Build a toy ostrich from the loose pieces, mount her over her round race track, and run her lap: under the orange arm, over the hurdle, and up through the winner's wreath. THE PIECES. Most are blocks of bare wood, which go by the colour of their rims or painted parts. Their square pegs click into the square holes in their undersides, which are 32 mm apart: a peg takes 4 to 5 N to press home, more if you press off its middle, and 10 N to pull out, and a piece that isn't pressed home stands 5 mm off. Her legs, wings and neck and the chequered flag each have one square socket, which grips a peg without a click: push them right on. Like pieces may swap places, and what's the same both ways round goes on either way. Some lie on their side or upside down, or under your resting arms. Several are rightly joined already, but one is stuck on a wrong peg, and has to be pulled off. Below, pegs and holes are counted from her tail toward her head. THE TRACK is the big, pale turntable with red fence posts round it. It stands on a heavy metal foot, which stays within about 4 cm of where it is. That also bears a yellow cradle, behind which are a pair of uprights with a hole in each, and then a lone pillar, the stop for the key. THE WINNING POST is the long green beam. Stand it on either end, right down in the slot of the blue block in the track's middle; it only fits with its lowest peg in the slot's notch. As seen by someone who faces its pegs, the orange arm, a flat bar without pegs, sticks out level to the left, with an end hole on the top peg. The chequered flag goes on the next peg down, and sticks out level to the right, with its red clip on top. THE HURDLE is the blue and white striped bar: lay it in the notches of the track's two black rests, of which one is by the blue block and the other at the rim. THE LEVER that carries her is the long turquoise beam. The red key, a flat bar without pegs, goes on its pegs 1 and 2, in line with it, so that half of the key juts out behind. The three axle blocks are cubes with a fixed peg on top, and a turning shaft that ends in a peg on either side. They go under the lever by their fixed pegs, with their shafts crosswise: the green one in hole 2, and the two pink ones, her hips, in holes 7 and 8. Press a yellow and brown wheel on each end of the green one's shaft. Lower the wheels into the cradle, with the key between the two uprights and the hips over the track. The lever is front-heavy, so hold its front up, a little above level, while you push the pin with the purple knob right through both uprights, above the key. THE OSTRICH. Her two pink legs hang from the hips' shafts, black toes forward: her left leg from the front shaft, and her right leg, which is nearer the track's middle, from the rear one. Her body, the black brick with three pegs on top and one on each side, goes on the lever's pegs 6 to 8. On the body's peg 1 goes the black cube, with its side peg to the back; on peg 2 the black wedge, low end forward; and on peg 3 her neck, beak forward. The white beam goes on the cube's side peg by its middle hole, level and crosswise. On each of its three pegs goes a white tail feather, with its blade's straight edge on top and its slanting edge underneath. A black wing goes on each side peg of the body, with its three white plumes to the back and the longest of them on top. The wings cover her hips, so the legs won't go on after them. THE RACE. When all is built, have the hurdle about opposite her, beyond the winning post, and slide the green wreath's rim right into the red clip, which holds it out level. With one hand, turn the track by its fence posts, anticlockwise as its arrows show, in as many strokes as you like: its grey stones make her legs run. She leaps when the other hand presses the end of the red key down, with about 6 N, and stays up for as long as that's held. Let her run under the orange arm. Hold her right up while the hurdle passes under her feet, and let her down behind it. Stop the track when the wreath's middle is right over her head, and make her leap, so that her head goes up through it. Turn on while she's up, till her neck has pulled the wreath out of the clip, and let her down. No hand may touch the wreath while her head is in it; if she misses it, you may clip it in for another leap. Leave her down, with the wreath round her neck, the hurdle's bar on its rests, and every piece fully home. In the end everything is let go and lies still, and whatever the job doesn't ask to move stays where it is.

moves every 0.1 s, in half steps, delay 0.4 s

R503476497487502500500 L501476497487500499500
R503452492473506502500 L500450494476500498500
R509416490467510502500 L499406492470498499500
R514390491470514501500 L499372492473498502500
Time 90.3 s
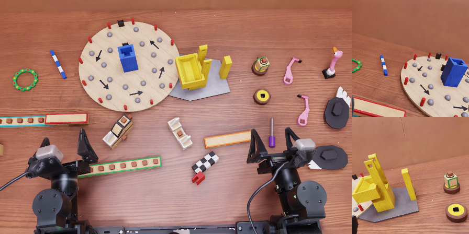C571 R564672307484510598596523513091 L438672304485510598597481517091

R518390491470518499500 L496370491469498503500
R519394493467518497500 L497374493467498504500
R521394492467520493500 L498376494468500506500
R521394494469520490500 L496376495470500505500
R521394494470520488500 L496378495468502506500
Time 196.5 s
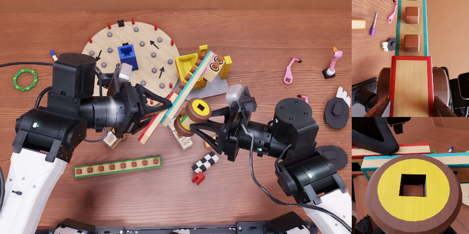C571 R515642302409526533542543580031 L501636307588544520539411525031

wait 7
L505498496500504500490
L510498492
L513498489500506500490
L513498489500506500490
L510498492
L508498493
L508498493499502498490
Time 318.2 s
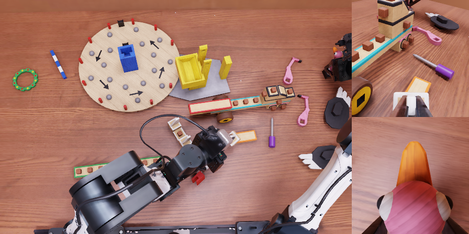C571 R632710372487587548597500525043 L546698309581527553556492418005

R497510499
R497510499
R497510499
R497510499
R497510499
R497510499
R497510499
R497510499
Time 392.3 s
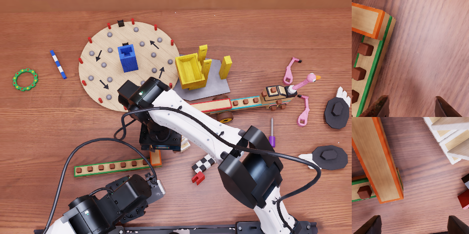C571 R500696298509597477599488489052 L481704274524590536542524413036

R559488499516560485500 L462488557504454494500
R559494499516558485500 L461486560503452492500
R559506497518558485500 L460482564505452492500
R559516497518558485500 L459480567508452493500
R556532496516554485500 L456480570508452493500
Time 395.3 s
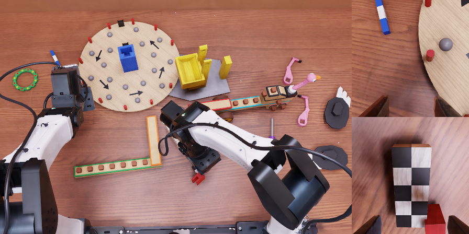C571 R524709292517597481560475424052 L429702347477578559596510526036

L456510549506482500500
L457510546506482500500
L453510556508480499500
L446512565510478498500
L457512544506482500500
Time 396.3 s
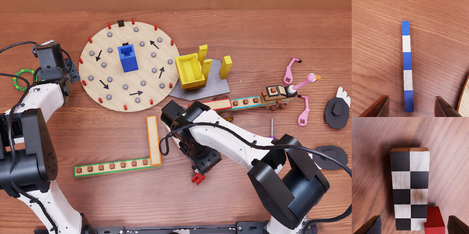C571 R525709292517597481559474424052 L414707368468573561590502544036

L478516517501492502500
L483520511498494501500
L485522510498494501500
L485520512
L485520512
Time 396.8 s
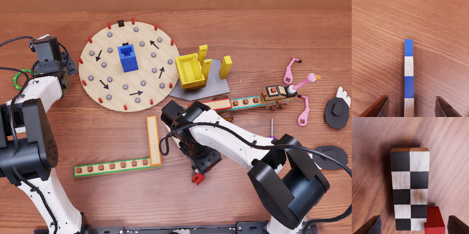C571 R525709292517597481559474424052 L410709374467572561588500548036

L487516511
L488512509
L491508505
L491506505
L493506505
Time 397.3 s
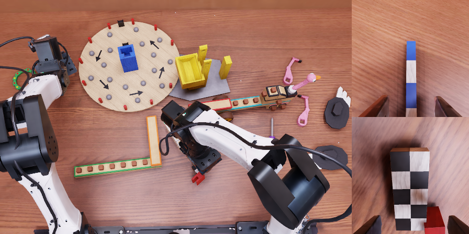C571 R525709292517597481559474424052 L409712375466572560588501548036

L493506505
L493506505
L493506505
L493506505
L493506503
L494506500
L495502498
L495502498
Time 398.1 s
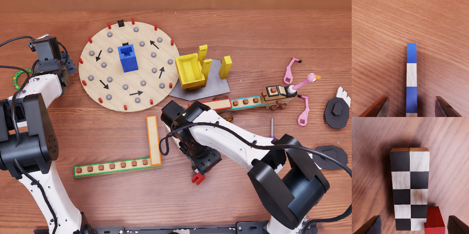C571 R525709292517597481559474424052 L408712376466572561587500549036

L496502500
L497500499
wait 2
R500508500 L494506507
R501516502501500502500 L490510514
R504520500 L489514517
R504516499498500501500 L492512512
R504512499 L493512509
R501512497 L493512509
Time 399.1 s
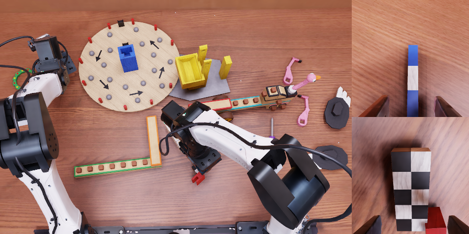C571 R524711293516597481559475423052 L407714378465572560587500549036

R502514495 L493514509
R502514495 L492516507
R502510495 L495512504
R500504496 L496508501
L498504501
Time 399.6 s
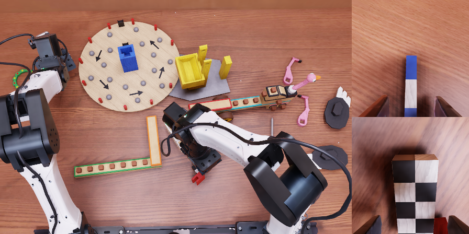C571 R525714292516597481559475423052 L406716381465571561587500550036

hold
L499504498
L499504498
L499504498
L499506498
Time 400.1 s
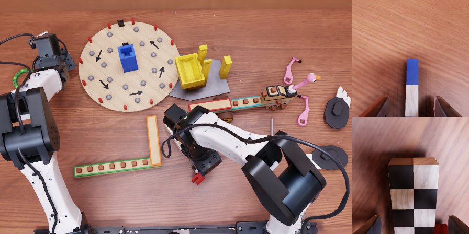C571 R526715292517597481559475423052 L405717381465571560587500550036

L499504498
L499504498
L499504498
L499504498
L499506498
R497500499499500503460 L499504498498502501464
R497500499499500503460 L499504498498502501464
R498498501499502503468 L501502497498502501488
R498498501498502501471 L501502497498502501492
R498498501498502501471 L502504499498502501492
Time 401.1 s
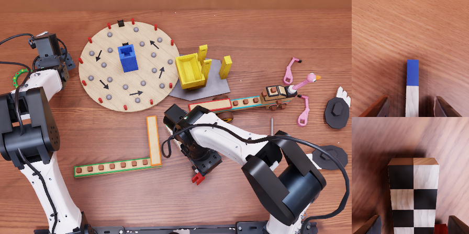C571 R526715292516597481559475424030 L405717381465572560586500550011

R496500501501502502471 L502502499498502501492
hold
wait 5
R492462507504500505490 L503460501503502501492
R484426515508500510490 L502418506505502502492
R469414514511490513490 L525402514507504502492
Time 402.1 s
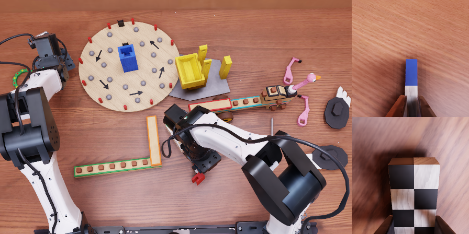C571 R526715292516597481559475424029 L405717381465572560587501550009

R451414518515480516490 L547388529511508502492
R450426508510472515490 L560380541516510503492
R460446500508474510490 L559398538516510503492
R460454500506470511490 L567418537511510502492
R455456500506468511490 L570436533506510500492
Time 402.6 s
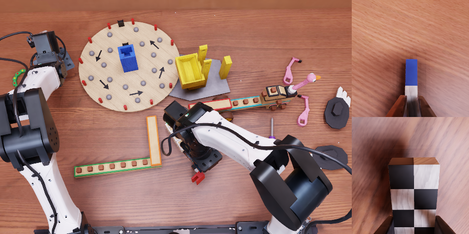C571 R523707293514597482561477424029 L406713381466575557587503549009

R450456498506464511490 L579444539506510500492
R449462496504462511490 L586450542506512500492
R451470495504462509490 L588464540504510499492
R451476495501462508490 L587480538502510499492
R464482494500472504490 L560494524
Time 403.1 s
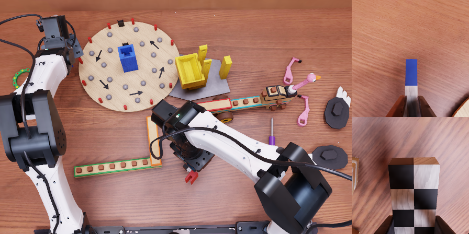C571 R516700291512598486576481438029 L421701389471573562592502540009

R464484494501472504490 L562496524499506498492
R459480494502468506490 L566492527499506498492
R450476493503464507490 L582486535502508499492
R462480495502472506490 L568488528504506499492
R462482495502472506490 L570494527504506499492
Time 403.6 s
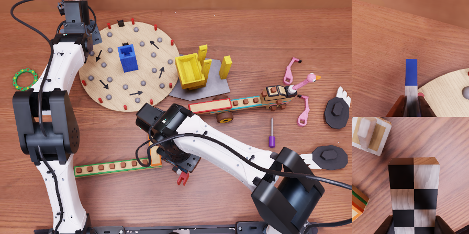C571 R510698290511599487586484451029 L434697395476574563594503533009

R459482492502468506490 L570500527502504499492
R450482491503464507490 L581502534502506499492
R461484493503472507490 L567502524
R475486497501482504490 L543500512
R485488499501490502490 L516498503
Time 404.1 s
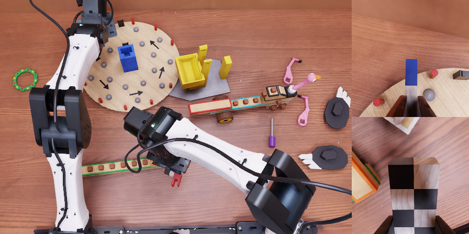C571 R503696289509599490594488467029 L446696402480573565596502527009

R487488500501492502490 L504496500
R489488498501494502490
R489488498503494501490
R489488498
R489488498
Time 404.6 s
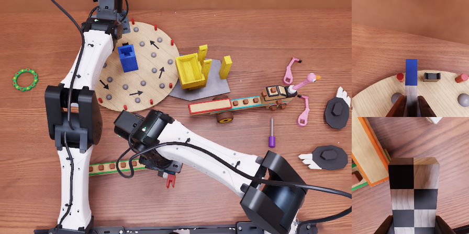C571 R499695288508599491597490476029 L455696405482573566597503523009

R489488500
R489488500
R492492501 L504500500
R494494500 L504500500
R494494500 L504500500
